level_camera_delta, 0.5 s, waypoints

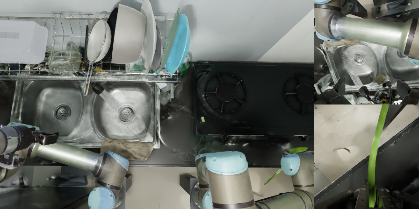R 657 1169 -9, 0 100 0, -78 0 62, 11. L -380 837 90, 18 96 21, -97 13 22, 87. Camera 1295, 2 97 23, 100 -2 0

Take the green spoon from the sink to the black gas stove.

R510594505500506500489 L500500500
